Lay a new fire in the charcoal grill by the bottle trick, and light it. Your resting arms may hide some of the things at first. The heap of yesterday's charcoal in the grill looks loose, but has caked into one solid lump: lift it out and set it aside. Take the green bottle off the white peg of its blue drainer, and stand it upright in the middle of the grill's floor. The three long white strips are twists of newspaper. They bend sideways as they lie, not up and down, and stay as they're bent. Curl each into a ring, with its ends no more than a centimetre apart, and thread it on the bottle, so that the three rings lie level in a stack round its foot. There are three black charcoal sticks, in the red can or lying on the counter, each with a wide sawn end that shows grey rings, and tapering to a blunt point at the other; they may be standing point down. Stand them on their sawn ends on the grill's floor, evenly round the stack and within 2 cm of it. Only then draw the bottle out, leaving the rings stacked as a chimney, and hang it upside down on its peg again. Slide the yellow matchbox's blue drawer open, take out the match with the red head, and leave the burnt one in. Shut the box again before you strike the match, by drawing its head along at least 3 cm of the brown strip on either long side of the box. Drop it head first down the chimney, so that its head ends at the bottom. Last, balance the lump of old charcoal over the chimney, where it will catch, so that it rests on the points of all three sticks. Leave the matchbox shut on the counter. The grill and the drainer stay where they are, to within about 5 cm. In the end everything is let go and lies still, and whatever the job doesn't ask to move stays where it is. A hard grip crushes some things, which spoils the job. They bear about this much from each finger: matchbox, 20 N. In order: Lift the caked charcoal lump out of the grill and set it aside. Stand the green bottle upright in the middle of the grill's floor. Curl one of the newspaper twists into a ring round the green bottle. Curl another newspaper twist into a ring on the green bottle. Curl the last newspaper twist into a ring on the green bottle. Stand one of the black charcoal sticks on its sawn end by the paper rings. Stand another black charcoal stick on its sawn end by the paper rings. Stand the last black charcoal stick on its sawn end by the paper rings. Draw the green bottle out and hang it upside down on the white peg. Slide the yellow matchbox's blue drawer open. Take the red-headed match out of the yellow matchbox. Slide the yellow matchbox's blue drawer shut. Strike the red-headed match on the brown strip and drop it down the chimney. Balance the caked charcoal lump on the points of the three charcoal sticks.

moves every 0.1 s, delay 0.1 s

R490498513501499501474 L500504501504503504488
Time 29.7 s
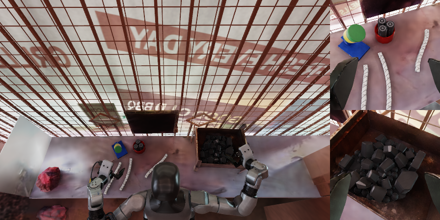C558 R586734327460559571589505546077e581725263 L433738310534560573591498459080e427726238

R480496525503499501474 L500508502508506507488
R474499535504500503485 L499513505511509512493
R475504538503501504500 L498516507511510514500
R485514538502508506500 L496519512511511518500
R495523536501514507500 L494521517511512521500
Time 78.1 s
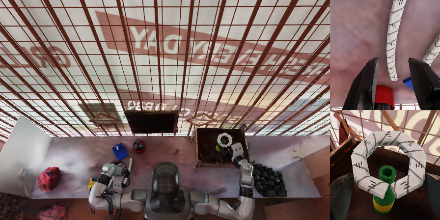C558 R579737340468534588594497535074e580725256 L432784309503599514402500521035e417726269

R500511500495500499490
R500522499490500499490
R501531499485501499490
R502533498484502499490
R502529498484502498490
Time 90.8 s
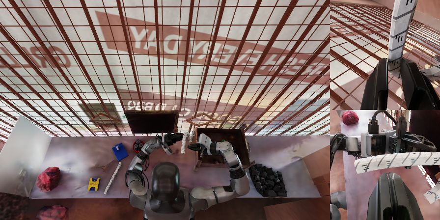C558 R521707322411541520528513595000e577710279 L524718344589455505544585472014e455751310

R486503493496500500500 L523512508502500504490
R489512496497500500500 L519496501501500503490
R493516498 L513487499501500503490
R500518498e504511494 L501480499501500503490
R504514497e505514494 L492474499
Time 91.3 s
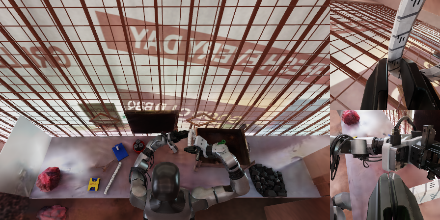C558 R519714321411543518528519594000e578712279 L529714345591458505542587473014e459748312

R508512500503499501500 L486474496e491498500
R509508504505499500500 L486474491e490500499
R508507507504499500500 L486477486
R508508510 L487482484
R507505512 L492490481
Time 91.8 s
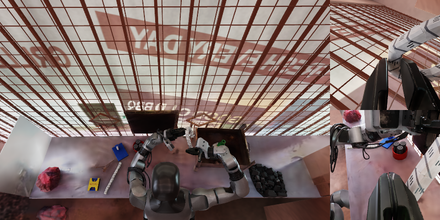C558 R522718323411541518526516595000e579717278 L522705342591458505542587474014e455748312

R507504513 L495494480
R508500508501501503500 L492501488
R510499503501502505500 L488503496
R510496500503502506500 L487505501
R506492499504501505500 L491504501
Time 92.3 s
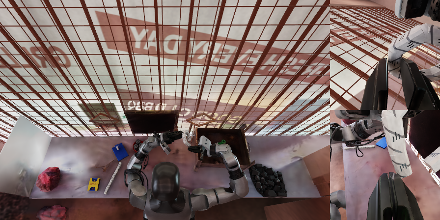C558 R526720325409537519527518595000e579720278 L519705338590458505542587473014e451749310

R503493501506501510540 L495504499
R502495502507502516540 L497502496
R501496503508503520540 L498502495
R500493502510504520540 L499501495
R500493502510504519539 L499501495
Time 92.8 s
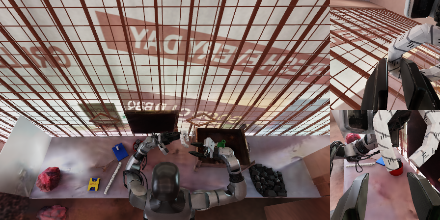C558 R527718326404508526527518595065e579733276 L517705337591458504542587473014e449750309

R500494502509503519524 L499501495
R500495502509503519509 L499501495
R500497502509503519500 L499501495
R500498502508504519500 L499501495
R499498502508503519500 L499501496
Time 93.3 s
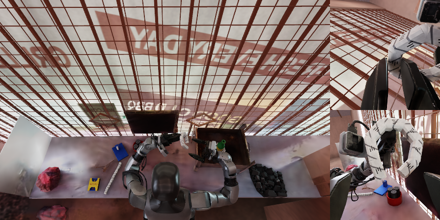C558 R528717328408474530527516595081e574747274 L517705335591458504542587473014e448750308

R498499500505502511500 L499502497
R497500498503500504500 L500502499
R497501497
R497501497
R497501497
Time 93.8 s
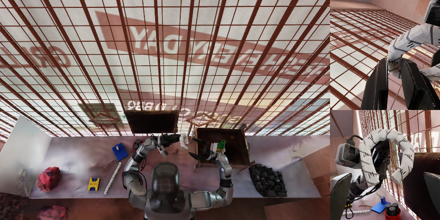C558 R528717328411466531527514595081e571752273 L516705334590458504542587473014e447750308

R498501498
R498501498
R499501499
hold
hold
